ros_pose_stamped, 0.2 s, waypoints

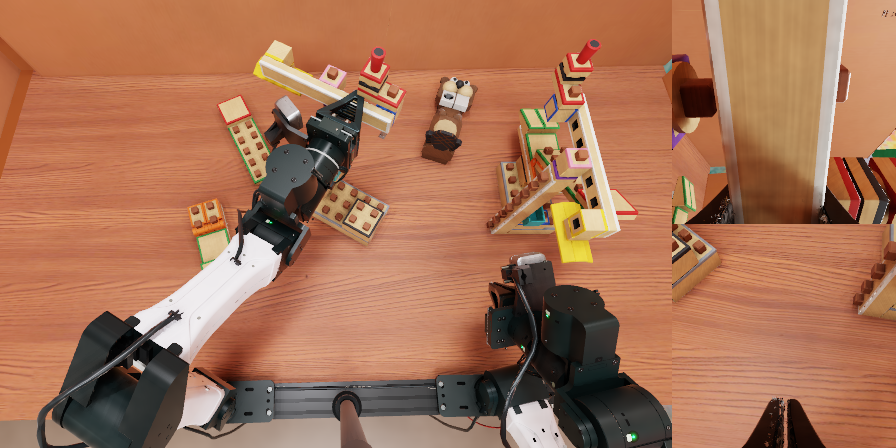R 163 -222 185, 67 10 -73, 15 -99 0, 0. L 427 -6 307, 86 -50 5, -5 1 100, 31. Camera 60 34 796, 34 -1 -94, -3 -100 0
right_pose: {position: {x: 0.1631, y: -0.2216, z: 0.1845}, orientation: {x: -0.928, y: -0.070, z: -0.365, w: 0.025}}
right_gripper: {position: 0.0000}
left_pose: {position: {x: 0.4274, y: -0.0056, z: 0.3070}, orientation: {x: 0.600, y: 0.339, z: 0.366, w: 0.626}}
left_gripper: {position: 0.0309}

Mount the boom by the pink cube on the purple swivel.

left_pose: {position: {x: 0.4260, y: -0.0086, z: 0.3040}, orientation: {x: 0.605, y: 0.337, z: 0.363, w: 0.624}}
left_gripper: {position: 0.0000}
